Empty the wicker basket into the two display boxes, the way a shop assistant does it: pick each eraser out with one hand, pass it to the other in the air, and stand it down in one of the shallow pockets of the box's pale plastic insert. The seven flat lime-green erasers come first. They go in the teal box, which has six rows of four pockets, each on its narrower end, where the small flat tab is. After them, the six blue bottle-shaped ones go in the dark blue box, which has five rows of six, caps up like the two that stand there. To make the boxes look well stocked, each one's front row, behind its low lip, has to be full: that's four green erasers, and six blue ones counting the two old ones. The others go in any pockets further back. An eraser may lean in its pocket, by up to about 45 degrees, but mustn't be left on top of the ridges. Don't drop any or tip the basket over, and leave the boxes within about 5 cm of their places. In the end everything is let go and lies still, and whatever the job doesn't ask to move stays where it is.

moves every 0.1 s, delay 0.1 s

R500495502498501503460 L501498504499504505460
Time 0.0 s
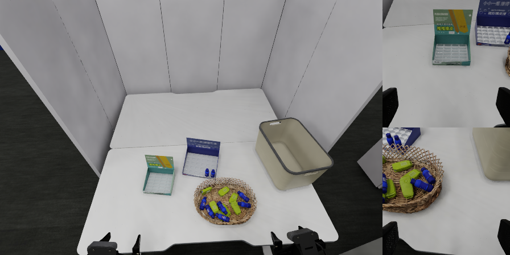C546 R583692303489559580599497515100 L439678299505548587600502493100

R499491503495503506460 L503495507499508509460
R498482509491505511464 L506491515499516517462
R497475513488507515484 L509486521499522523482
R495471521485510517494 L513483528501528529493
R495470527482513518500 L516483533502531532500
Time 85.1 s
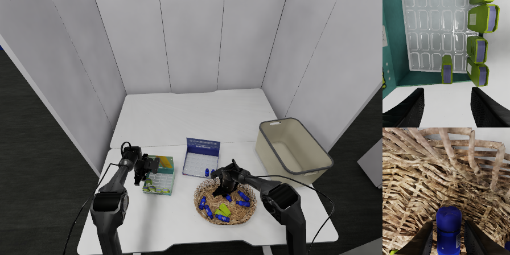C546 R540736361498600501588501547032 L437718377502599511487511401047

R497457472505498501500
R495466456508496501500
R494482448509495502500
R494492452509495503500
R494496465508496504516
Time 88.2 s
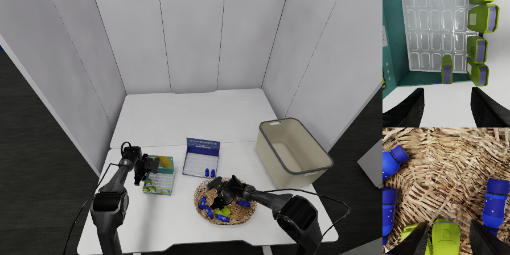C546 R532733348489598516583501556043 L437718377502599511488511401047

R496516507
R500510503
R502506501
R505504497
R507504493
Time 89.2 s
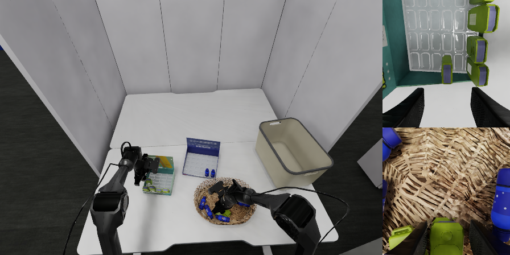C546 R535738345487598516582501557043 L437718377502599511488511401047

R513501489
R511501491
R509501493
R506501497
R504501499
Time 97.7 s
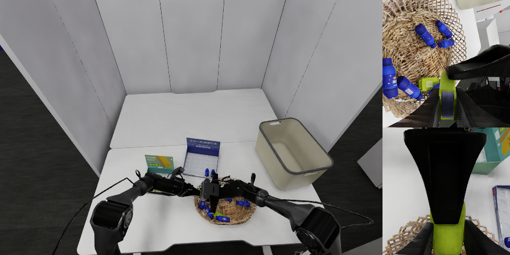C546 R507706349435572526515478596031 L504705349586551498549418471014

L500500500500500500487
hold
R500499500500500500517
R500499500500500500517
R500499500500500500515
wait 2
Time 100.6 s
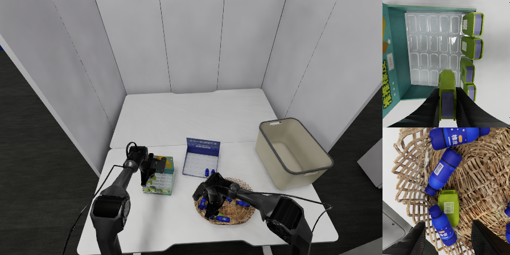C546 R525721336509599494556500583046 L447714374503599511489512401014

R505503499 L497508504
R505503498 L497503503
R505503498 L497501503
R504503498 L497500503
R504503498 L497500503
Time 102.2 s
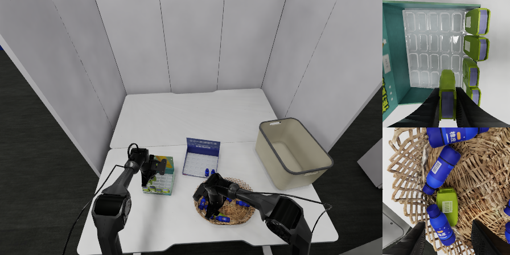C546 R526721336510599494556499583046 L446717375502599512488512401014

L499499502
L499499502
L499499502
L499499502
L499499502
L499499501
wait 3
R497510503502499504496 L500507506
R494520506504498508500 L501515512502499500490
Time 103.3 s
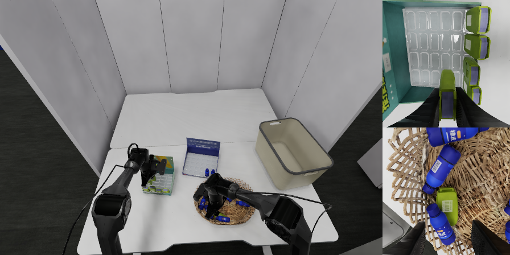C546 R526722336511599493556499583046 L446717375502599513488513402014

R491526508506498511500 L501526512
R489526510507498513500 L501533509
R491520509505499510500 L501532504
R493515507503500507500 L501530500
R496509505502500504500 L500524499
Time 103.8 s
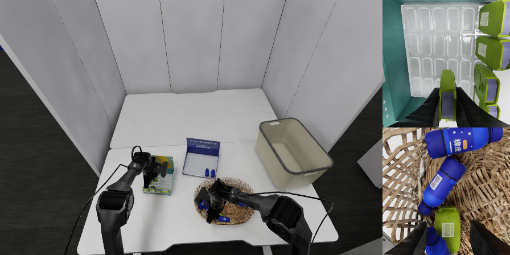C546 R525731337502600499554500584043 L446728378502599514488515402014

R498506503501500503500 L500519499
R501503501 L500514499
R504502499 L500511498
R505501498 L500508499
R504499499501501503500 L500506499
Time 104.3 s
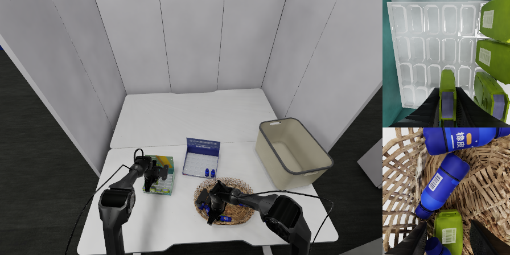C546 R526735336502600499553500585043 L446734378502599515488515402014

R501499502502501503500 L500504499
R499500503502501503500 L500503499
R497503504502501503500 L500502499
R496505505502501503500 L500502499
R496506505501501503500 L500502498
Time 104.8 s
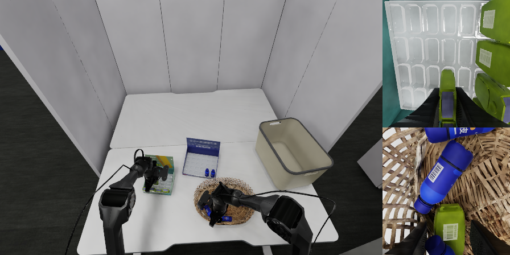C546 R528736335501600499553500585043 L446735378502599515488515402014

R497508504 L500502498
R498506504 L500502498
R498505504 L500502499
R498502504 L500502499
R497501503 L500502499
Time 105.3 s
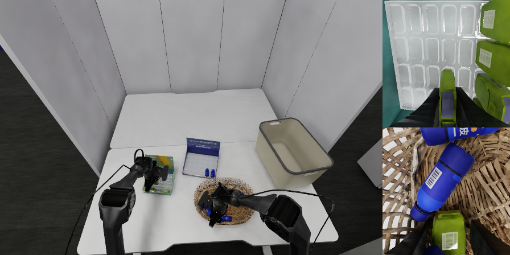C546 R527738335501600499553500585043 L446735378502599515488515402014

R498500503 L500502499
R498500503 L500502499
R498500503 L500502499
R497500504 L500502499
R497500504 L500502499
R498500503
R498499502
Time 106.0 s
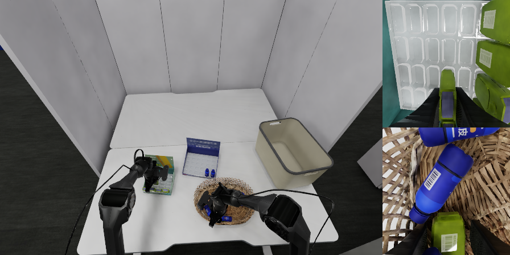C546 R527739335500600500554500584043 L446735378502599515488515402014

R498499502
R498499502
R498499502
R498499502
R498500502
R498500501
R499500501
hold
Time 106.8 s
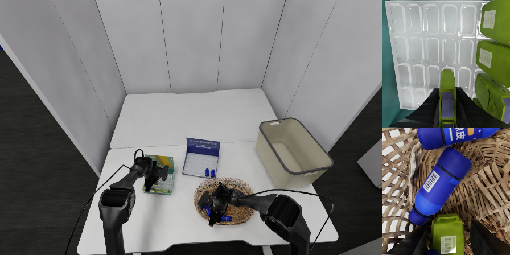C546 R527739336499600500554501584043 L446735378502599515488515402014

hold
R499499501501500500460 L500501499500500500514
R499500501501500500460 L500501499500500500513
R500500500500500500469 L500500499500500500510
R500500500500500500471 L501495502
R500499500500500500471 L501491504
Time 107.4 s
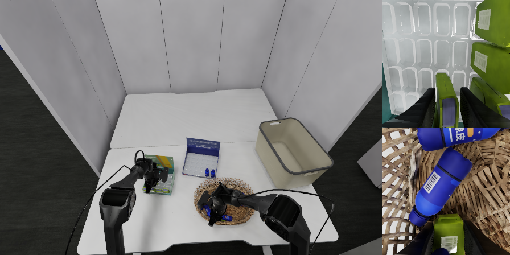C546 R527739336499600500554501584029 L446737377501599513489513402026

R500500500500500500471 L501491504
R503499505 L501481503
R505498510 L501471502
R509496516 L501453499
R510495520 L502437497
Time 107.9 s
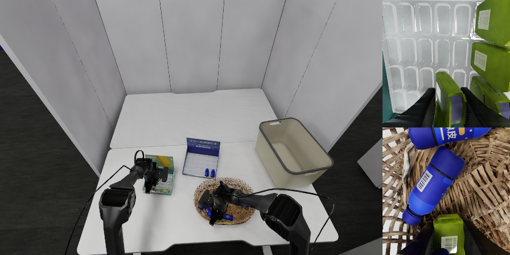C546 R528739337499600500554501584029 L446735377502599513489513402026

R510486523 L516432485505509501500
R510478523 L529435473509517501500
R507461516 L542445461512525502500
R505447511 L547454455514530502500
R496440506498510506490 L549458456517532502500
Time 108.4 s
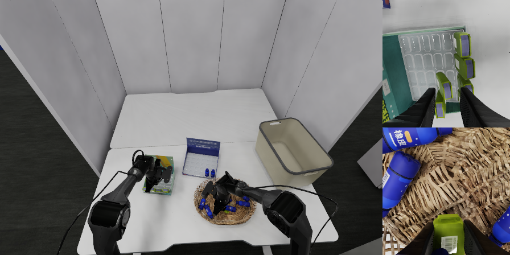C546 R532732345499600500554501584029 L456715367504598520473520406026

R490441503494521511490 L549458459520533500500
R483455500490533516490 L550457460521533499500
R480468498486539518490 L550457459522534498500
R477478497483542519490 L550457459523534497523
R476481498481542519490 L550457458524535495523
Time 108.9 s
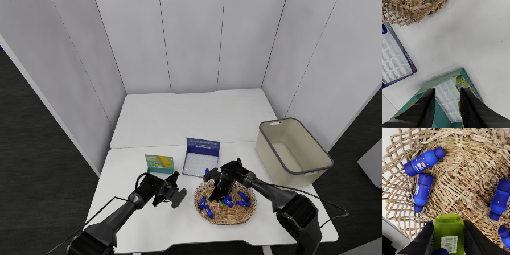C546 R528715346481598493578519560029 L476703347518591537437540434031

R474481499479542518490 L546461463522532495512
R474481499478541517490 L542464467520528494500
R474482499475540516490 L533476481515520495500
R474484499473539515490 L526487492511514496500
R475486498471538515490 L516493501508508498500
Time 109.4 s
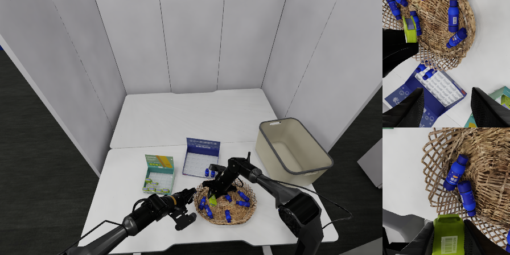C546 R518710345453587485588548498029 L493694334540580546421555472048

R475487497469537514490 L510496505505504499500
R475487497467535513490 L505495505504502500500
R475487499465534513490 L503493503503502500500
R478488499467530511490 L502492502503501499500
R481489499470526510490 L502492502
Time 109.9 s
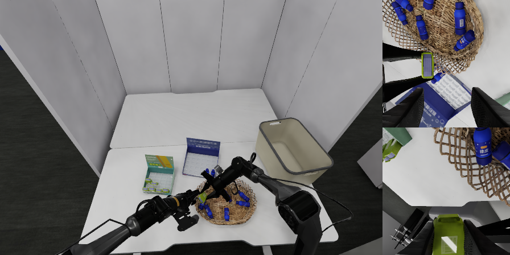C546 R509705344430569481563547438029 L496695334542578547421557478048

R485496499477519507490 L502491502
R488502500482514506490 L502491502
R493507500489508503490 L502491501
R496509500494504502490 L502491501
R499505499497502501490 L502491502
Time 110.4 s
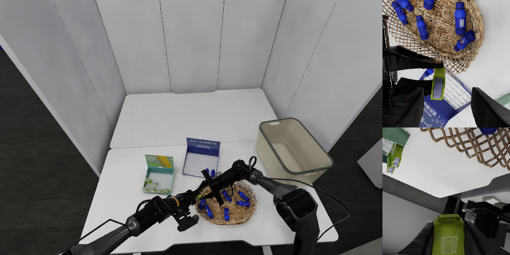C546 R503705344421558481543531415029 L496695334542577547421557478048

R499502499 L502491502
L502491502
L501491502
L502491502
L502491502
L501491502
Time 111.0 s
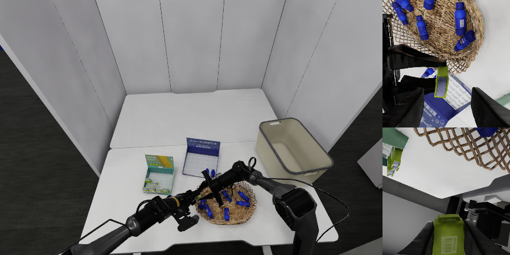C546 R503706344420558482542530414029 L496695334542577547421557478048

L501491502
L502491502
L501491502
L501491502
L501491502
L501491502
L501491502
L501491502
L501491502
L501491502
L502492502
L502492501
L501493501
L501493501
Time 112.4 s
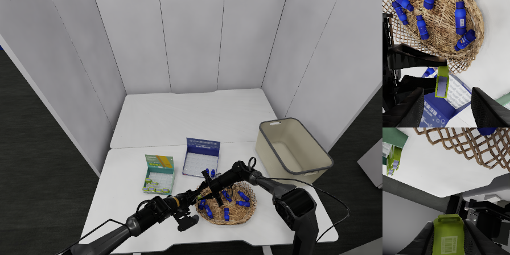C546 R503706344420557481542530414029 L496695334542577547421557478048

L506499507502505502500
L511505513503510505500
L513510516503510505500
L513514515502507503500
L510511512501503501500
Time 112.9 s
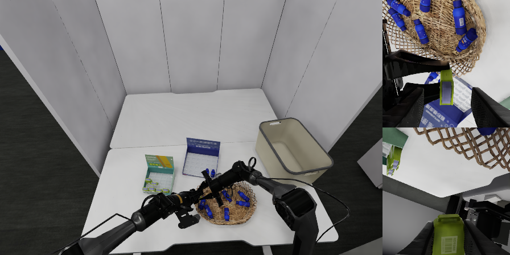C546 R503706344420557481542530414029 L499698337542579545416553487048

L509508511
L506504509
L504501507
L503499505
L502497504
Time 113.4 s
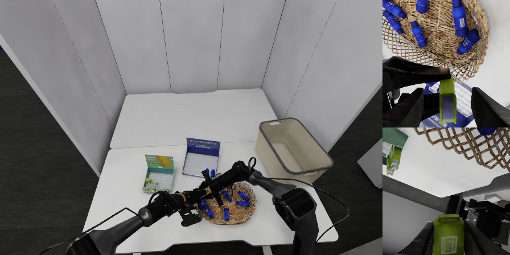C546 R503706344420557481542530414029 L501702339542579544415552489048

L501497504
L501497504
L501497504
L501497503
L501496503
L501496503
L501497503
L501497503
L501496503
L501496503
L501496503
L501497503501500499460
L501497503501500499460
L501497503500500499466
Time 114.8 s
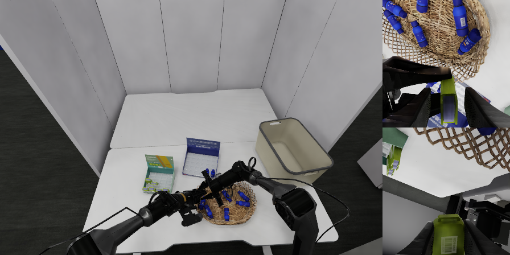C546 R503706344420557481542530414029 L501702340542579545415552489025

L501497503500499499486
L501497502500500499486
L501497502500500499486
R500500500500500500517 L501497502
R500500500500500500517 L501497502
R500500500500500500515 L501497502
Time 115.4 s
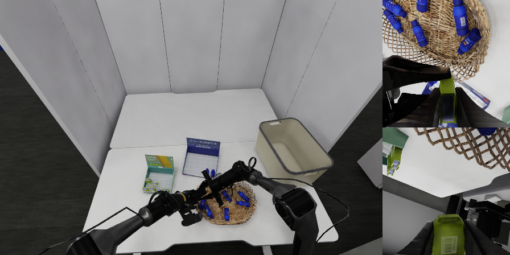C546 R503706344420557481541530414037 L501702340543579545415552489015

L500498502
hold
hold
hold
R508495502 L496493495499499500490
R517489504 L492485491499498499490
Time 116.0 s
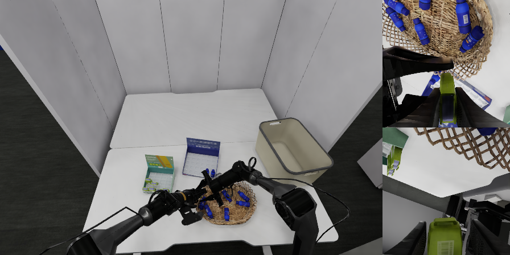C546 R503706344420557481542530414044 L501701341543578545416553489015

R524488504507493496500 L478483496494490499490
R527489503514486491500 L466482503489481499490
R521496500522478486500 L456494518483472501490
R515503498526473484500 L452504528480466502490
R510508497528470483500 L450512534478464502490
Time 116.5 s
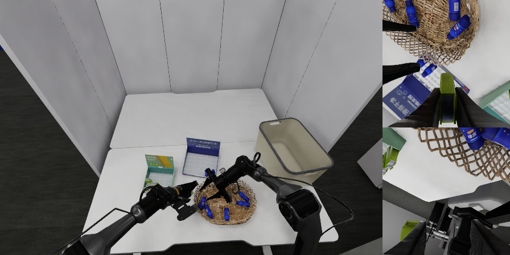C546 R511704344429566477557536426044 L491696344534583544421550466015

R506510495528468482500 L450518536477463502490
R506511495527467481500 L450520536477463502490
R506512497526467481500 L450519536478462502490
R506513498525466481500 L449520536479461501490
R506513499525466480500 L449520537479461501490
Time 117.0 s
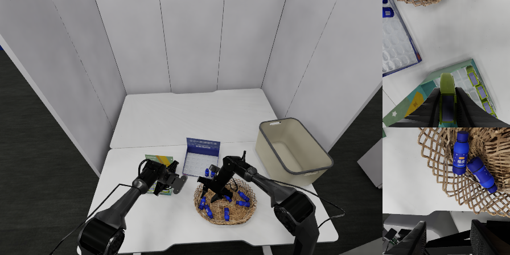C546 R514708342457588479589537473045 L472702361512595530450532419015

R506513500524466480495 L456524532483467500490
R506512500523466480495 L464528526486472500490
R505513502520469481500 L479529513491483500490
R504515503518472483500 L491528505494491500490
R502518505513481488500 L498520499497497500490
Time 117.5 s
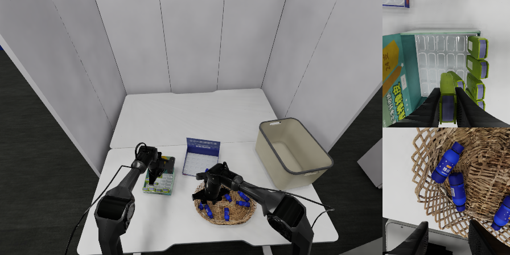C546 R516714339489599492596513525041 L456712375502599515486515402015

R501521506509488493500 L500515498
R500520506505494497500 L501509498
R499516506504497499500 L501506498
R499508506503498501500 L501504497
R499503506503499501500 L501503497
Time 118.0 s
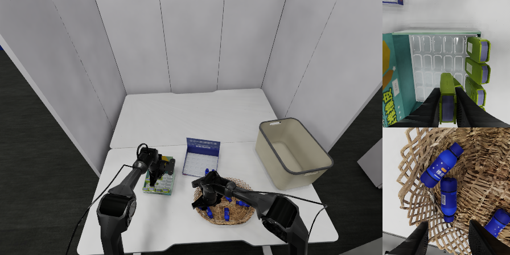C546 R516721339499600498593502538041 L456716375502599514487514402014

R499501506503499501500 L500503497
R498500505503499501500 L500503497
R498500505503499501500 L500503497
R499500505 L501503497
R499500505 L501503497
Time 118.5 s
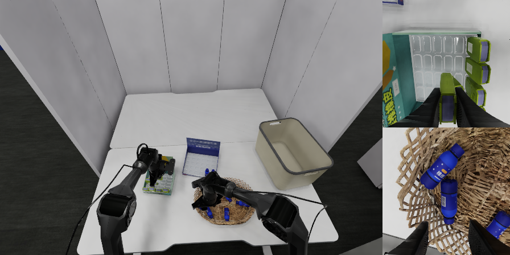C546 R516722339498600498592502538041 L456716375502599514487514402014

R499499505 L501503497
R499499505 L501503497
R499499505 L501503497
R499499505 L500503497
R498499505 L500502498
R498498506
R499499505
R499498504
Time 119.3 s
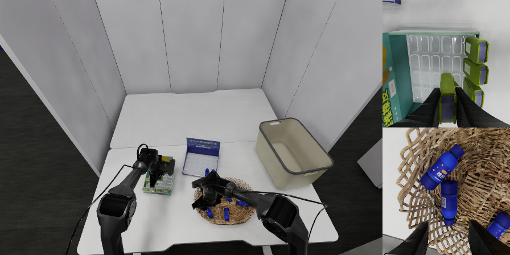C546 R516722339498600499592502538041 L456717374502599513487513402014

R499498504
R499507505 L500508504
R499516506 L501515509
R499527506501499500500 L501527509
R500535506 L501533507
R500533505 L500531505
R500528505 L500528502
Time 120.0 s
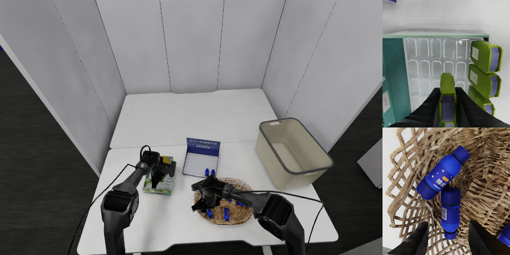C546 R516730339498600498592502539041 L456726376502599512487513402014

R499520505 L500521501
R499515505 L500517501
R500510505 L500512501
R500507505 L500509500
R501504504 L500506500
